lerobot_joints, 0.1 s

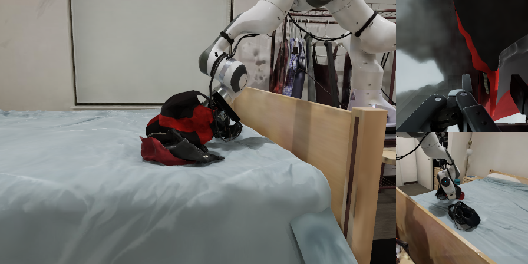R joints 6 49 -1 -98 131 158 -41, 738 68 44, 69 33 -64, 66 6 75, 43. Camera 877 1211 304, -16 -97 -20, -99 16 0
{"j1.pos": 5.5, "j2.pos": 48.7, "j3.pos": -1.3, "j4.pos": -98.0, "j5.pos": 130.7, "j6.pos": 157.6, "j7.pos": -41.1, "grip.pos": 49}

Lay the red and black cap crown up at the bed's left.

{"j1.pos": 6.2, "j2.pos": 46.8, "j3.pos": -2.1, "j4.pos": -100.4, "j5.pos": 132.1, "j6.pos": 157.0, "j7.pos": -42.1, "grip.pos": 48}
